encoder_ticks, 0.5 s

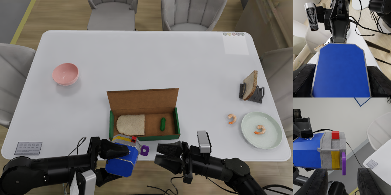R joints 21 49 -25 -70 -61 101, 139 -49 320, 23 97 10, 77 -12 -63, 32. L joints -31 49 -61 -50 61 110, 107 55 371, 19 -89 -41, -59 23 -77, 53. Camera -3 -5 896, 49 -1 -87, -1 -100 1
2293,2602,1763,1253,1355,3196,32,1692,2601,1350,1478,2742,3304,53

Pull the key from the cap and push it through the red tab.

2487,2701,1741,1446,1465,3005,30,1692,2596,1345,1482,2750,3298,43
